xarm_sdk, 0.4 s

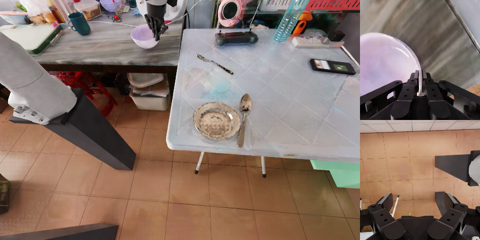R 321 -252 299, -5 1 -100, -100 4 5, 85. L 342 635 78, -18 13 -97, 79 -57 -22, 5. Camera 521 -70 441, -7 54 -84, 100 7 -3
right.set_servo_cartesian([321.4, -252.1, 298.7, 177.1, 0.7, -92.4])
right.set_gripper_position(850)
left.set_servo_cartesian([342.5, 635.1, 78.5, -167.0, -0.1, 54.0])
left.set_gripper_position(48)

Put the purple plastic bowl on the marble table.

left.set_servo_cartesian([342.2, 635.3, 72.5, -167.6, 0.1, 54.7])
left.set_gripper_position(0)
